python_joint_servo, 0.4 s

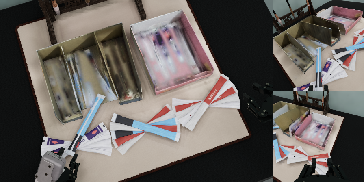R joints -52 56 26 -125 50 13 10, 383 -286 148, 78 41 -47, 47 -88 1, 28. L joints 12 56 23 -122 -32 29 -1, 378 161 67, 66 -47 -58, -64 -76 -12, 27. Camera 179 49 1000, 31 -9 -95, -28 -96 0
right.servo_j([-0.908, 0.984, 0.451, -2.180, 0.872, 0.234, 0.166])
right.gripper.move(0.028)
left.servo_j([0.208, 0.979, 0.409, -2.135, -0.551, 0.507, -0.016])
left.gripper.move(0.027)

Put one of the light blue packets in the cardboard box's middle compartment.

left.servo_j([0.153, 0.936, 0.462, -2.065, -0.510, 0.493, -0.047])
left.gripper.move(0.028)
